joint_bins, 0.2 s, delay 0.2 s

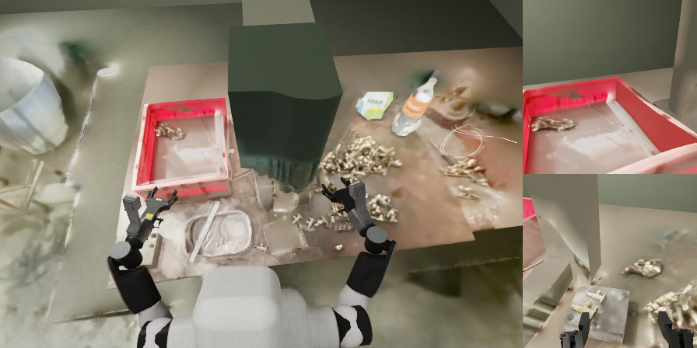R joints -5 11 34 -126 -1 47 51, 461 -319 222, 92 27 -28, 29 -96 2, 70. L joints 6 14 -29 -127 -7 48 -43, 470 314 230, 93 -27 -26, -28 -96 0, 70. Camera 14 -29 1134, 49 -2 -87, -6 -100 -1

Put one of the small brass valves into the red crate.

128 128 128 128 128 128 128 255 129 140 131 124 129 134 121 255
